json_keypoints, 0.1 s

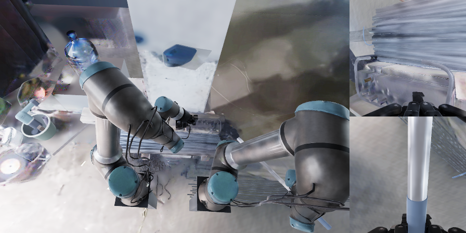R -49 -673 -8, -25 -22 -94, 66 -75 0, 23. L 380 -99 31, 13 -55 -83, 5 84 -55, 0. Camera -125 -8 999, 49 2 -87, 5 -100 1
{"right": {"points": [-18.6, -647.4, 104.9, -62.8, -657.4, -8.3, -34.9, -689.5, -8.3]}, "left": {"points": [363.8, -33.1, 130.0, 380.2, -90.5, 25.5, 379.3, -107.2, 36.4]}}

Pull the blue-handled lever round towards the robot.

{"right": {"points": [-68.9, -581.1, 104.9, -114.1, -584.2, -8.3, -91.7, -619.9, -8.3]}, "left": {"points": [363.3, -32.6, 128.6, 379.1, -89.4, 23.6, 378.3, -106.2, 34.4]}}
